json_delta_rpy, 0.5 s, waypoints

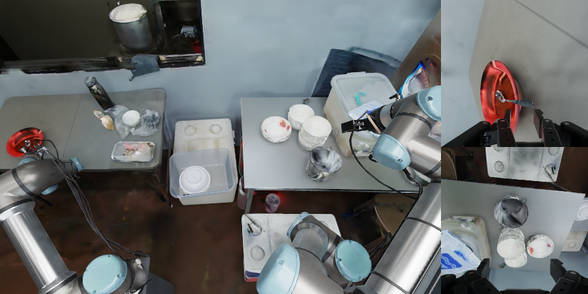R 372 -452 423, 48 1 -88, -3 100 0, 87. L 655 1049 -40, 63 54 -56, -38 -42 -83, 38. Camera -119 20 1069, 57 -1 -82, -5 -100 -2

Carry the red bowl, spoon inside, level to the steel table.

{"right": {"position": {"x": 0.2, "y": -0.1, "z": 0.1}, "grip": 1.00}, "left": {"position": {"x": -29.0, "y": 54.4, "z": 5.9}, "rotation": {"roll": -0.3, "pitch": 2.2, "yaw": -24.2}, "grip": 0.34}}
